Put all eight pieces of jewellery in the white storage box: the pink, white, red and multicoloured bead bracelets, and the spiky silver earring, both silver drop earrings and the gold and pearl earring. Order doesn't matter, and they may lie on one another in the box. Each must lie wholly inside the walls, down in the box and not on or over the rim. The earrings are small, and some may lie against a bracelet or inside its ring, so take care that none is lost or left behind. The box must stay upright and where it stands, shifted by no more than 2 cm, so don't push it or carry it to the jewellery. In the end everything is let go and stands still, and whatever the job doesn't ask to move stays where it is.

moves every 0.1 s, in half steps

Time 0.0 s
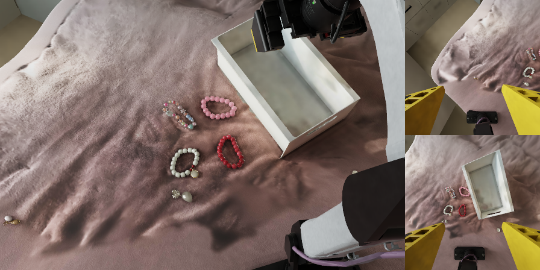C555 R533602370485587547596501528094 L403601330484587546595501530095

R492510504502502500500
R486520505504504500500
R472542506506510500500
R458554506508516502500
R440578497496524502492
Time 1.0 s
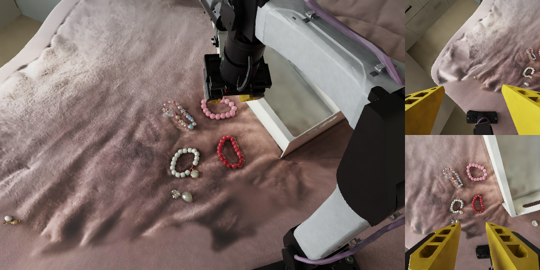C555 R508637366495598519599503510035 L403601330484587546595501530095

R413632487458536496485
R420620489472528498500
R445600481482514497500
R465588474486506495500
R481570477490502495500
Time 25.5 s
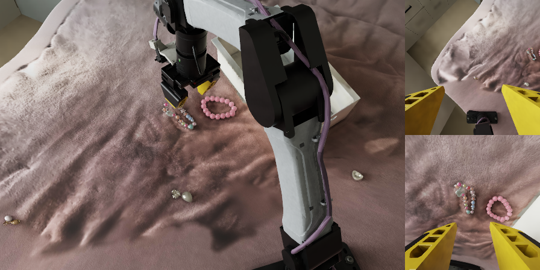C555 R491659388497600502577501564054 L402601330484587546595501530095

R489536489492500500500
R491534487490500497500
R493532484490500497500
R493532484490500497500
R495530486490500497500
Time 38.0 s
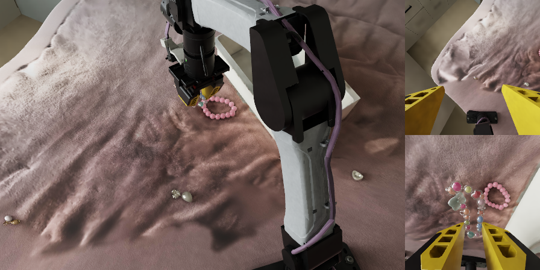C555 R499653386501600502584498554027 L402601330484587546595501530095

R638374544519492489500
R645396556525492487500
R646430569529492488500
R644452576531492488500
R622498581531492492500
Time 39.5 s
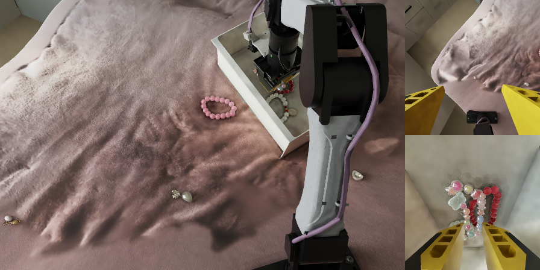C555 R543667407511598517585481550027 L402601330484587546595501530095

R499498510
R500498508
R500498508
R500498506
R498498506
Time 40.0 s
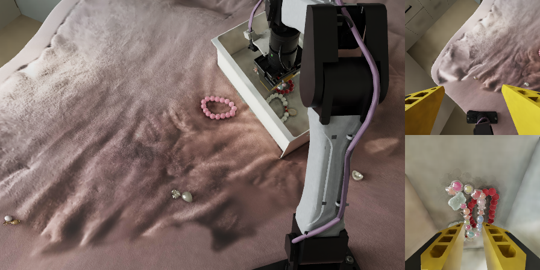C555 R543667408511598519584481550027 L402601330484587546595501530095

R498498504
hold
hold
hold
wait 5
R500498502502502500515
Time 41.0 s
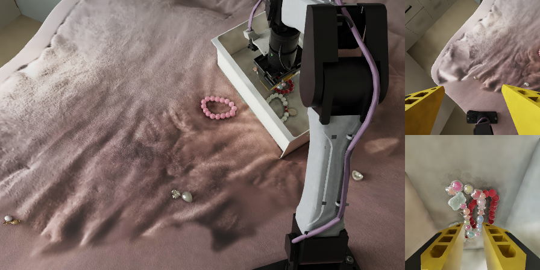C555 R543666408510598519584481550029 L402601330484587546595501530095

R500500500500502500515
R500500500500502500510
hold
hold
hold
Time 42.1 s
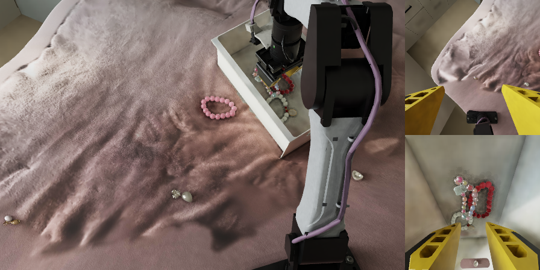C555 R542657405511598515586483549040 L402601330484587546595501530095

R454350435494510494500
R430358430492512494500
R402400432490514493495
R388436435490516493495
R369492450492516496493
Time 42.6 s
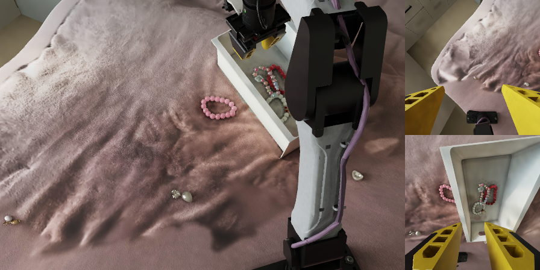C555 R522634399510598517587483546035 L402601330484587546595501530095

R358532468494516496493
R371578483494514496494
R388600494496512496500
R430610500500510496500
R458614506504506496500
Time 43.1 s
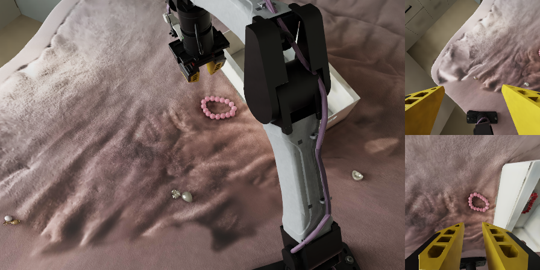C555 R498650395511599511588485545029 L402601330484587546595501530095

R490606497500504494500
R506592492496502492500
R508568496498500494500
R508554500
R506532502
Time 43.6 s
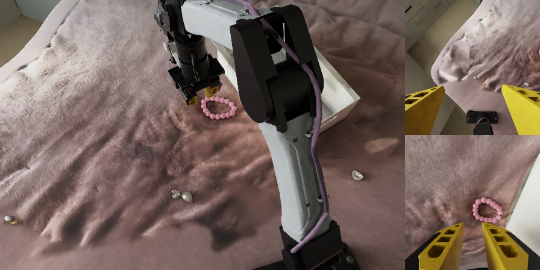C555 R497666394513599508588485544029 L402601330484587546595501530095

R506518502
R506510498
R510510497
R510510495498500494500
R510510493498500494500
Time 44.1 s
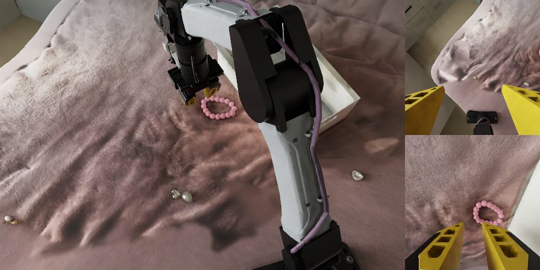C555 R497666395512599510589485544029 L402601330484587546595501530095

R510508493498498494500
R510506495
R506502498
hold
hold
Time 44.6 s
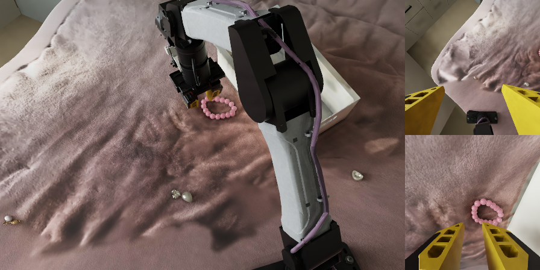C555 R498668394514599509588483544029 L402601330484587546595501530095

hold
hold
R500514502498496506500
R500528506497492514500
R500540506495488518500
R499542510495486522500
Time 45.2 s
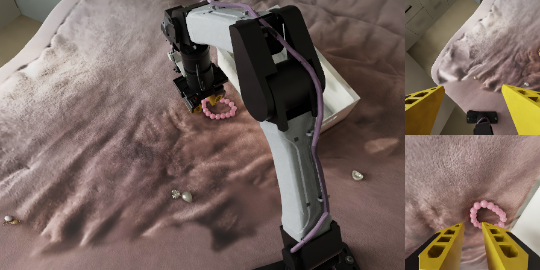C555 R500672394512599508587486547029 L402601330484587546595501530095

R498534508497492518500
R498528502495496510500
R494520498498498506500
R492514498498500506500
R490508497498500506495
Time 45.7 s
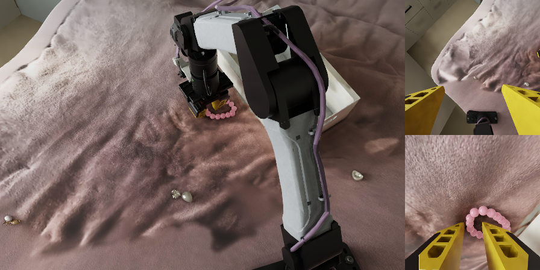C555 R502676394509599507587489549029 L402601330484587546595501530095

R490504499498500506495
R490504497498500506495
R490504497498500506495
R490504497498500506495
R492504496496500504495
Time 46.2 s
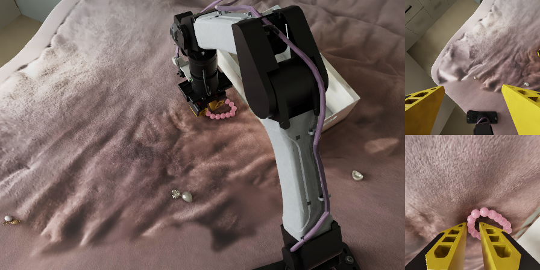C555 R501677395508599507587490549019 L402601330484587546595501530095

R496502496498500502495
R498500498498500502495
R500500500498500500495
R500500500500500500495
R500500500500500500495
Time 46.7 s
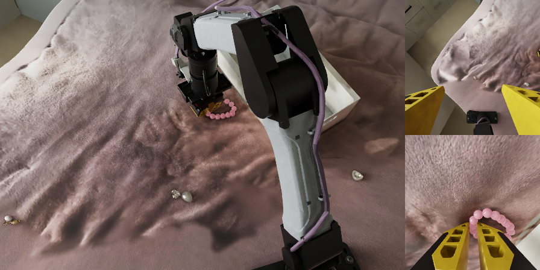C555 R501677394506600506587491549011 L402601330484587546595501530095

R500498500500500500495
R502498500500500500495
R500498500500500500495
R500498500500500500495
R500498500500500500508
hold
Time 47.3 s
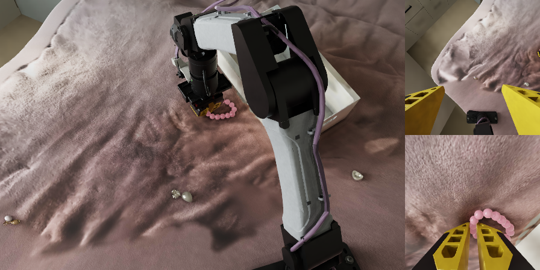C555 R501677394506600506587491549009 L402601330484587546595501530095

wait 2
R496482494
R493464488500502500500
R488434473496504498500
R482404463494508496500
R468362460498508498500
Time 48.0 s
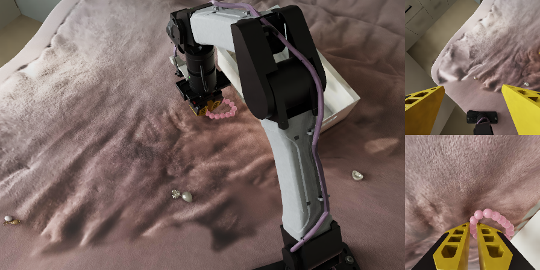C555 R499672391509600501587492548010 L402601330484587546595501530095

R462332458502508498500
R484328469506506500500
R509338476506506502500
R566372494506510502500
R605396512508512504500
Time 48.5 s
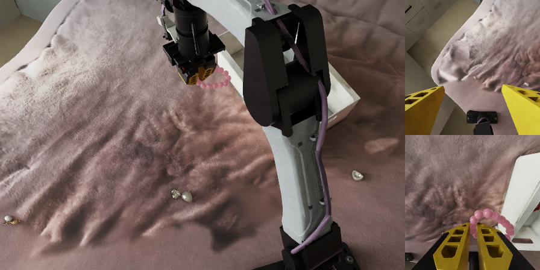C555 R497645390506600505589492546010 L402601330484587546595501530095

R648428535514516505500
R663446553520516507500
R655486561522514505500
R642520568522510503500
R604560564518504503500
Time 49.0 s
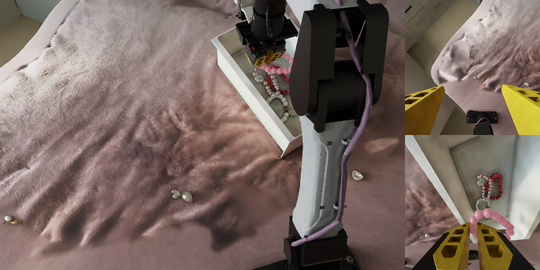C555 R532643399506599509595492529010 L402601330484587546595501530095

R574582564516500503500
R537588546510498503500
R520592531502500500500
R507574522
R505556524
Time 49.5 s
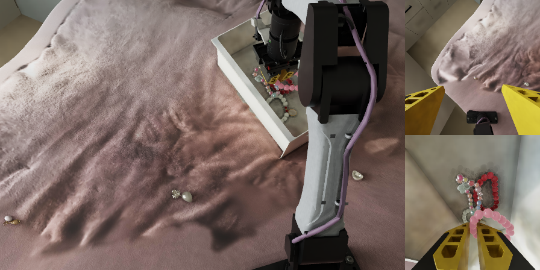C555 R540660403506600507596492528010 L402601330484587546595501530095

R501528522508498500500
R501512520508498500500
R501504514508500500500
R501504510
R502504506
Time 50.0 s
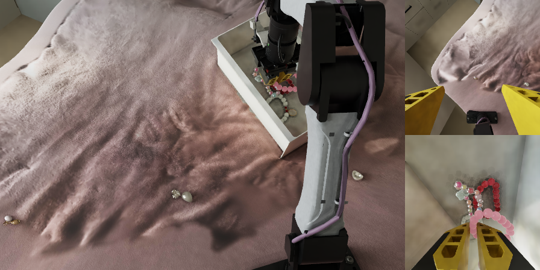C555 R539662405506599509595492529010 L402601330484587546595501530095

R502502504
R502500504
R500496504
R500496504
R500496502
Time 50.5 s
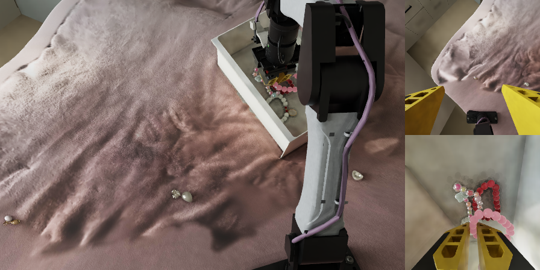C555 R540663406506599510596491528010 L402601330484587546595501530095

R500496500
R500496498
R500496498
R500496498
R500494500
R500494500
R500494500
R500494500
R500494500
R500494500
R500494500
R500496502
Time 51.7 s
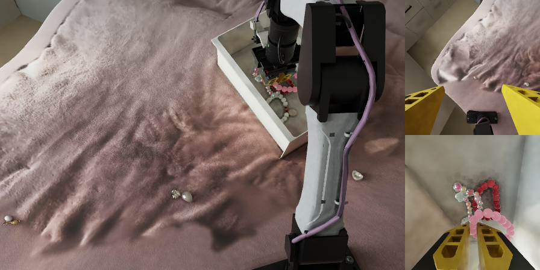C555 R540663405506599511596491528010 L402601330484587546595501530095

hold
hold
hold
R500500500500500500525
R500500500500500500525
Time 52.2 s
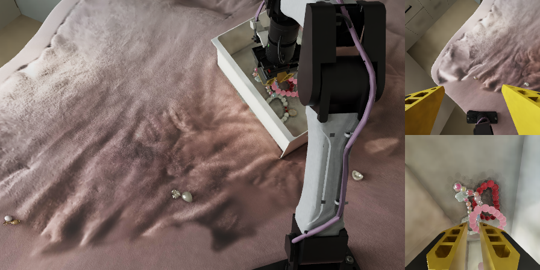C555 R540663405506599511596491528026 L402601330484587546595501530095

R500500500500500500515
hold
hold
hold
R500486492498500500500
R499472484496500500500
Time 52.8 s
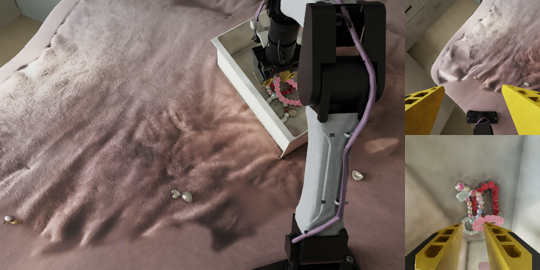C555 R540663405506599510596491528034 L402601330484587546595501530095

R496440468494500500500
R493414454490500499500
R476392436492492502500
R463384420494484502500
R434410400494466504500
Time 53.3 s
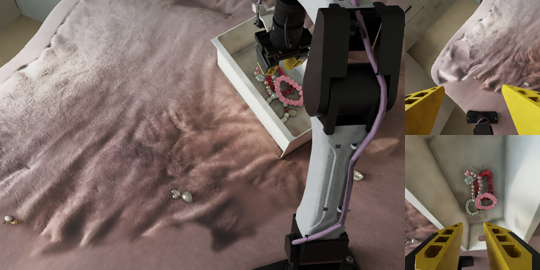C555 R537645397505599511595491531034 L402601330484587546595501530095

R410438393496452506500
R395490380494436506500
R387532373490426505500
R387566375488424505500
R386578387490424505500
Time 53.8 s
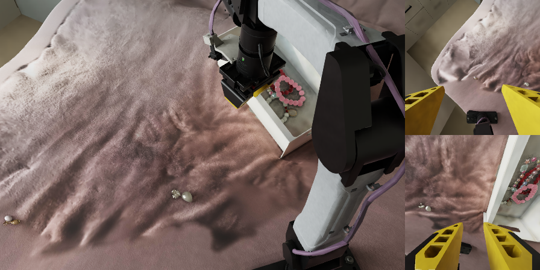C555 R517644371499600506574497567034 L402601330484587546595501530095

R388584393494438506500
R390584397496450506500
R399578404498470506500
R409570413500486506500
R428558424498494502500
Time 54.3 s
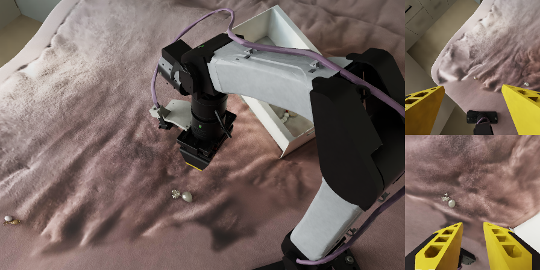C555 R498659349497600501549501587034 L402601330484587546595501530095

R446550429496494500500
R459540446
R468536458
R479526477498506498500
R489518487498506498500
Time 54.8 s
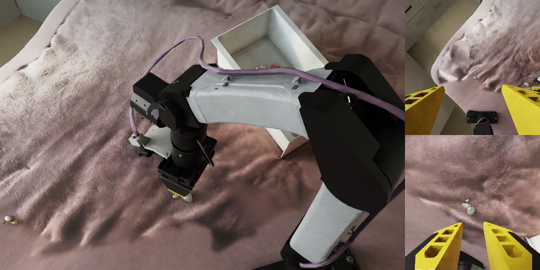C555 R491664340496600501546501589034 L402601330484587546595501530095

R496516492496504496500
R500518492496502496500
R500518492496502496500
R500518492496502496500
R502514492496500496500
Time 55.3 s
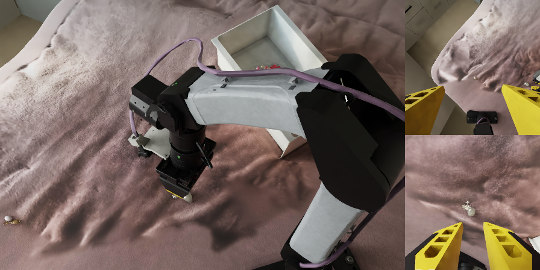C555 R490665340496600501548501588034 L402601330484587546595501530095

R500510494
R500504496
hold
hold
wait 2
R498520500500508500500
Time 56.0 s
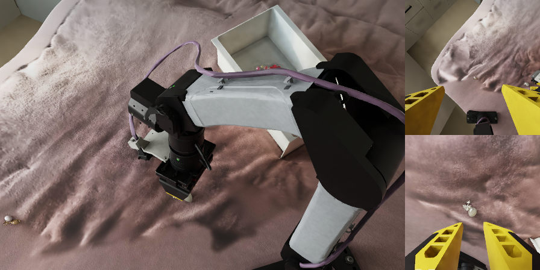C555 R490666339497600500548501588034 L402601330484587546595501530095

R496538500500514502500
R494552502498520502500
R488554505500522504500
R490540505502514504500
R498530500500506502500
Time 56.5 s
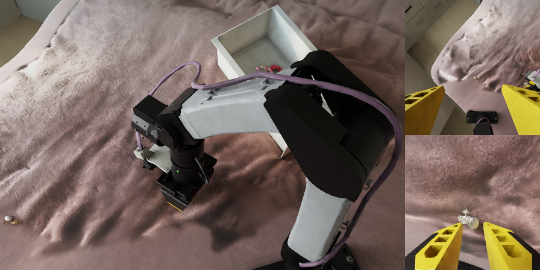C555 R491676338499600498556503583034 L402601330484587546595501530095

R498516500
R496510502
R498508502500500500495
R500508500500500500495
R500508502500500500495
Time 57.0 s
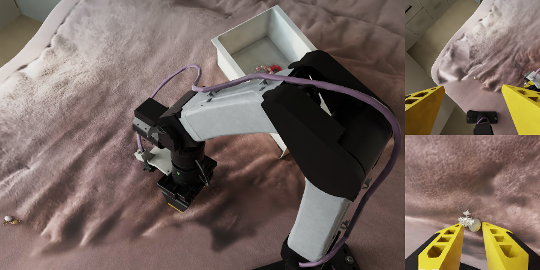C555 R491677337498600497556504583029 L402601330484587546595501530095

R502508504502500498495
R502508504502500498495
R502508504502500498495
R502508504502500498495
R504508504502500498495
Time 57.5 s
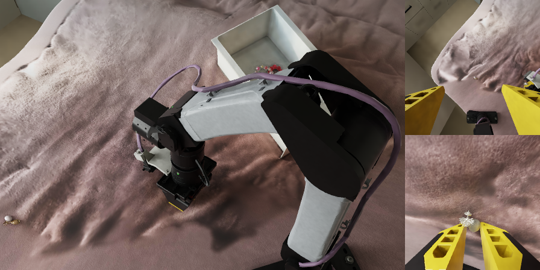C555 R491677337497600496556505583021 L402601330484587546595501530095

R504508504502500498495
R504508504502500498495
R504508504502500498495
R504508504502500498495
R504508504502500498495
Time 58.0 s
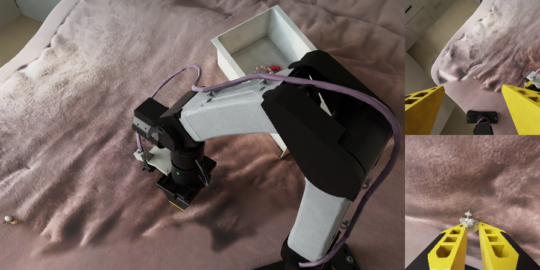C555 R490677337497600496556505583017 L402601330484587546595501530095

R504508504502500498495
R504508504502500498508
R504508504
R504508504
R504508504
R504508504
R504508504
R504508504
R504508504
R506490498500500496500
R510472495496500496500
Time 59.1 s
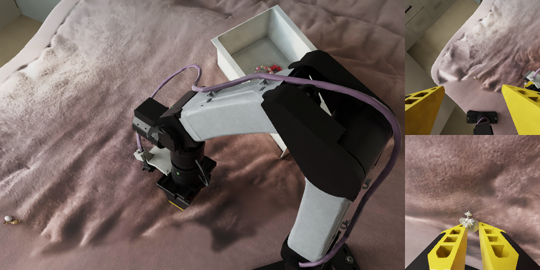C555 R490677337497600496556505583017 L402601330484587546595501530095

R524442493494496494500
R538414496492492492500
R555382519498492494500
R574366534500494496500
R603372554504502496500
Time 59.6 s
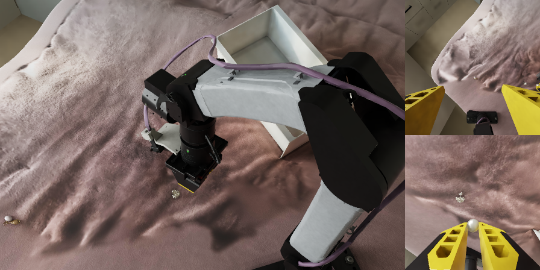C555 R497662342498600495557505582017 L402601330484587546595501530095

R623384561506506496500
R638402570508512494500
R640414574512514495500
R639428586518518497500
R637438596522520497500
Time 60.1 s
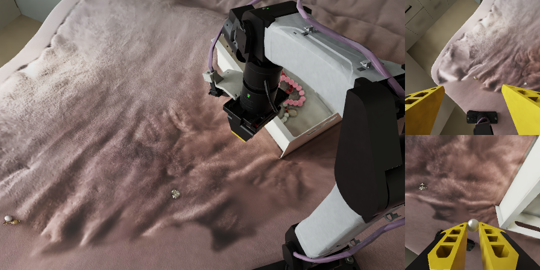C555 R523647360498600503572499569017 L402601330484587546595501530095

R636460606524520497500
R634482612524518497500
R620526609520514497500
R606554610520512495500
R577572595518506495500
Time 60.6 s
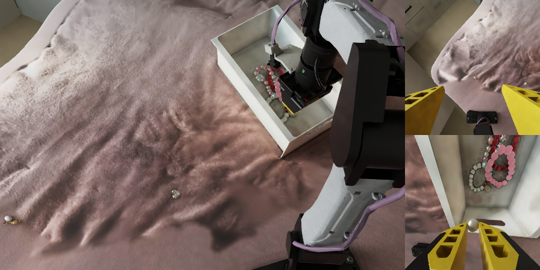C555 R548653378501599511584494554017 L402601330484587546595501530095

R556584579516502497500
R535580546508498496500
R525574525500500498500
R517552519
R515536521
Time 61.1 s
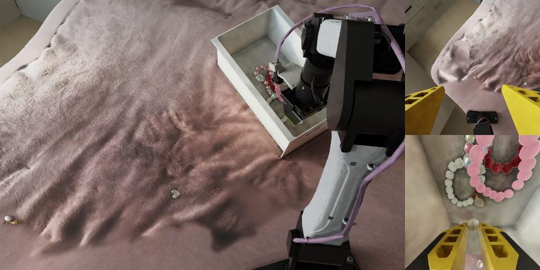C555 R552670384501600509585495553017 L402601330484587546595501530095

R513514517506498498500
R513500515506498498500
R512492509
R510492505
R510492503
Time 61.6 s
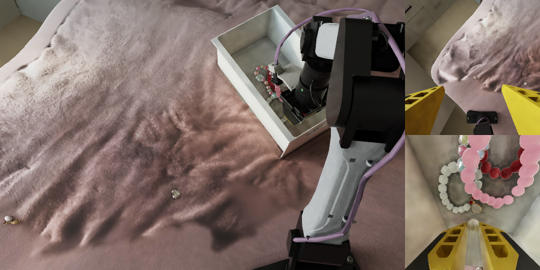C555 R553672386501599511584493553017 L402601330484587546595501530095

R510492501
R508492500
R506492502
R502492502
R502492504
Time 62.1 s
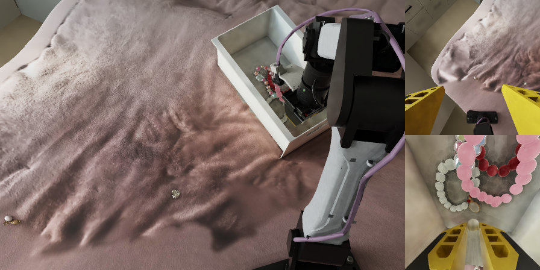C555 R554672385501599511584493554017 L402601330484587546595501530095

R502492506
R502492506
R502492506
R502494504
R500496502
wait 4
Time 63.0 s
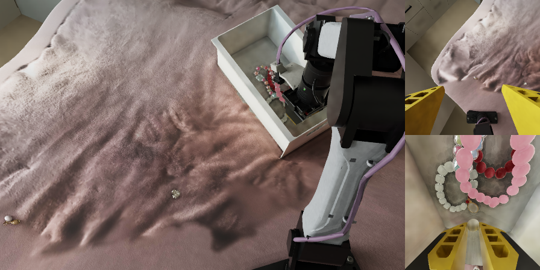C555 R554672386501599511584493554017 L402601330484587546595501530095

R500498500502500500520
R500498500502500500520
R500498500500500500512
hold
hold
